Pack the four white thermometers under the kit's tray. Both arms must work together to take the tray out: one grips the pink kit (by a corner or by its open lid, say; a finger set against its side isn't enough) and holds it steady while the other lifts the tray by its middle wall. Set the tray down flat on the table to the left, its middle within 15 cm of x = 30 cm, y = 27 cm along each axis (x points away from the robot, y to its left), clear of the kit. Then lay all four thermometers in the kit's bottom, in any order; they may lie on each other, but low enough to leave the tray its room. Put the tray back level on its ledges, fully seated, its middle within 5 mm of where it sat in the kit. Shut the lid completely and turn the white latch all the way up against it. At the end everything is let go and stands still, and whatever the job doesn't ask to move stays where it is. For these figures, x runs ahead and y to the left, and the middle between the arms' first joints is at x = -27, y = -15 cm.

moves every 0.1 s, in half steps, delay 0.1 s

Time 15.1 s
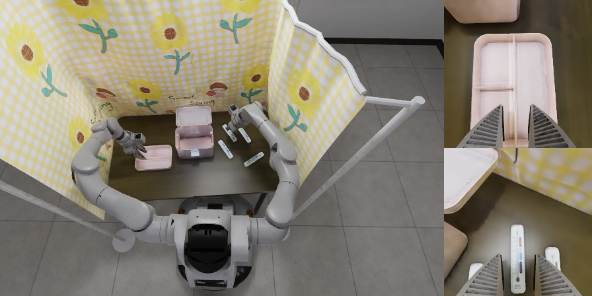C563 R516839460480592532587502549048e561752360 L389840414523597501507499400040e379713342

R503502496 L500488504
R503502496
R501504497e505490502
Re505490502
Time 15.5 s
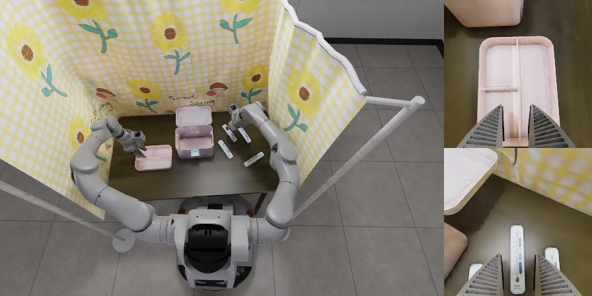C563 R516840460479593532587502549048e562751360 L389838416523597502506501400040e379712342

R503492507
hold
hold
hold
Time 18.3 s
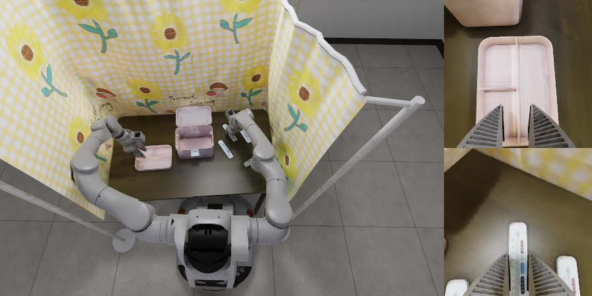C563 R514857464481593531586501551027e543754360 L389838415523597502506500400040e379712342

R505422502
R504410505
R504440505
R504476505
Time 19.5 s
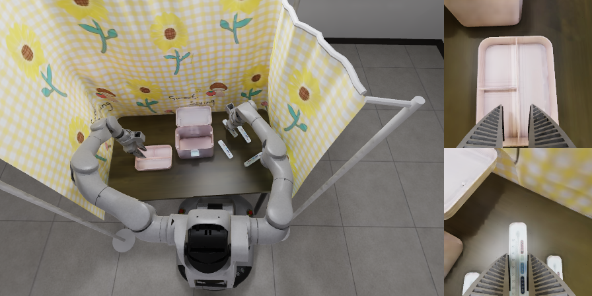C563 R514843464481593531586501551027e552748362 L389838415523597502506500400040e379712342

hold
R486470498501496497506
R471442499502490495500
R453416498504482494500
R444406494505476491500
R434414483505472491500
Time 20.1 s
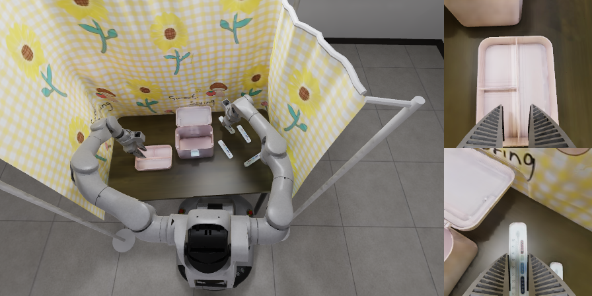C563 R507831463481593530582498557027e551742364 L389838415523597502506500400040e379712342

R424420476505472491500
R429448472504474494500
R435470471503476496500
R442486468501478497500
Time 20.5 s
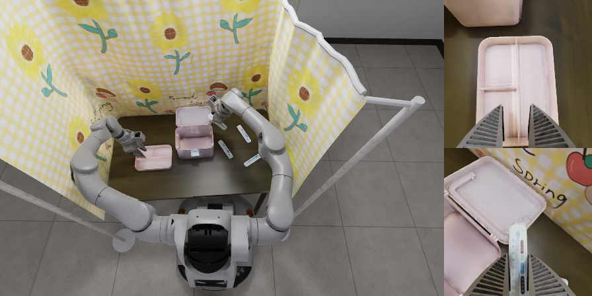C563 R492817459479593529570494571027e548734366 L389838415523597502506500400040e379712342

R465492481501486497500
R464502480500486500500e499484503
R450510470498482501500e498486501
R434506465499480503500
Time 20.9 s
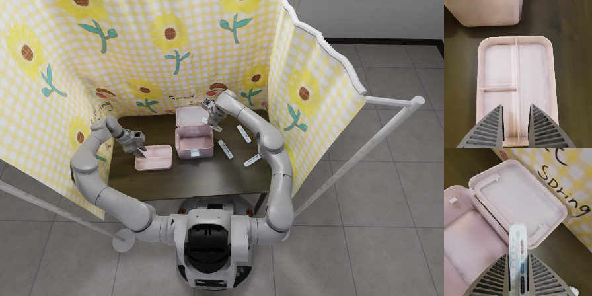C563 R484817453476594525561494579027e548732366 L389838415523597502506500400040e379712342

R457504479501488502500
R461512474500486500500
R450518464498482501500
R438520459496480502500
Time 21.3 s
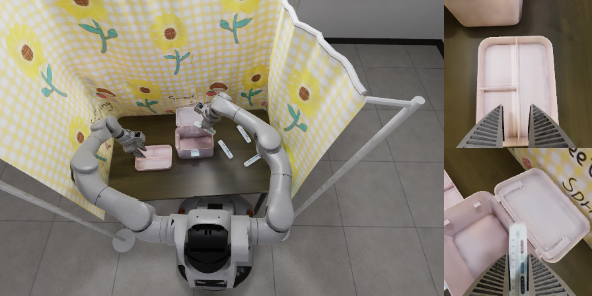C563 R474817447472594522553496585027e546732366 L389838415523597502506500400040e379712342

R462514476498488501500
R467530482500490500500
R461548479500486500500
R464548475498486501500
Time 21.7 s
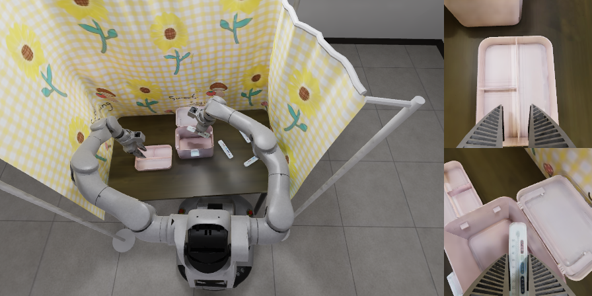C563 R465821442470594518545498589027e543733366 L389838415523597502506500400040e379712342

R481556489498492501500
R494572501
R498562501
R497562499
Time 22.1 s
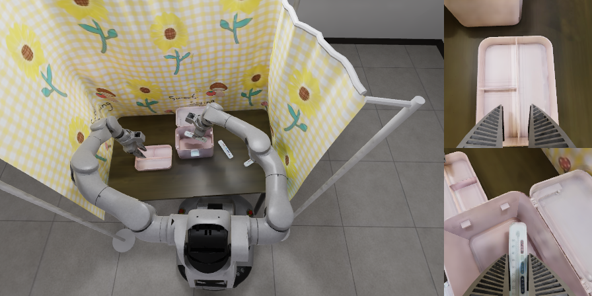C563 R461831440468594515541499591027e539739364 L389838415523597502506500400040e379712342

R500572504
R500564500
R497560499
R498568501
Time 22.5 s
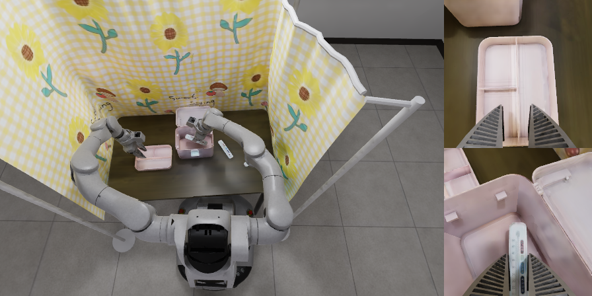C563 R461842442468594515541499591027e535745362 L389838415523597502506500400040e379712342

R499564498
R496550497
R497534499
R498528496
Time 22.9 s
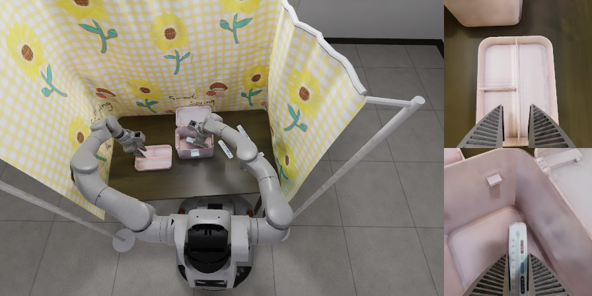C563 R461852442468594515541499591027e529750359 L389838415523597502506500400040e379712342

R498520496
R501518497
R501512497501498497515
R501508497501498497515
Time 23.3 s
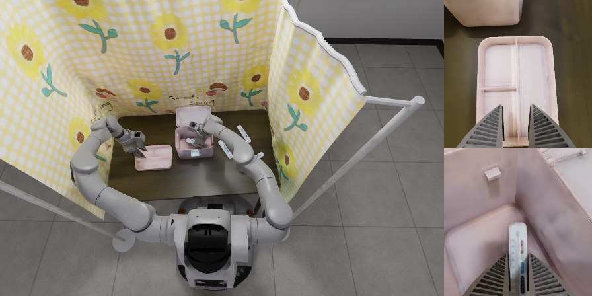C563 R461855442468593515541499591029e527752357 L389838415523597502506500400040e379712342

R501506497502498499510
R504508498
R506506499e499504498
R504504500
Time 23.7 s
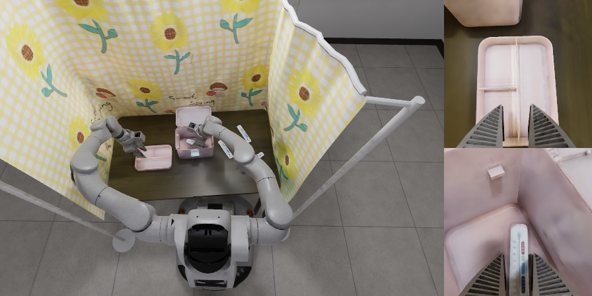C563 R460855443468593516540498591040e528753357 L389838415523597502506500400040e379712342

R501506493
R503480496
R503454496
R503420501
